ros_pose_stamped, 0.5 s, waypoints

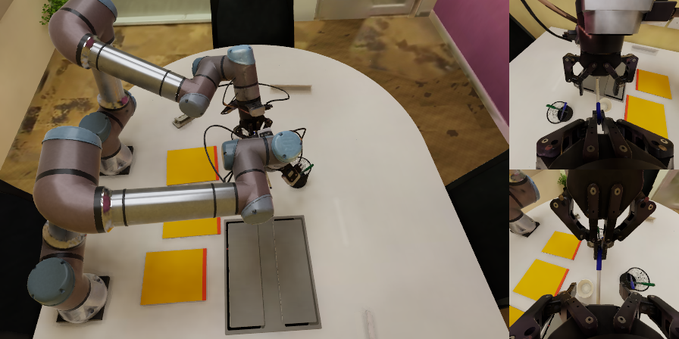R 612 56 238, -14 42 -90, 95 31 0, 88. L 593 119 271, 13 -41 -90, -95 -31 0, 10. Camera 547 -559 1142, 3 56 -83, 100 -6 0
right_pose: {position: {x: 0.6116, y: 0.0563, z: 0.2377}, orientation: {x: -0.572, y: -0.789, z: -0.131, w: 0.184}}
right_gripper: {position: 0.0876}
left_pose: {position: {x: 0.5927, y: 0.1193, z: 0.2712}, orientation: {x: 0.790, y: -0.572, z: 0.179, w: 0.132}}
left_gripper: {position: 0.0102}

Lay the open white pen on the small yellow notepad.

right_pose: {position: {x: 0.6112, y: 0.0562, z: 0.2375}, orientation: {x: -0.572, y: -0.788, z: -0.131, w: 0.185}}
right_gripper: {position: 0.0457}
left_pose: {position: {x: 0.5927, y: 0.1192, z: 0.2713}, orientation: {x: 0.789, y: -0.573, z: 0.180, w: 0.132}}
left_gripper: {position: 0.0000}
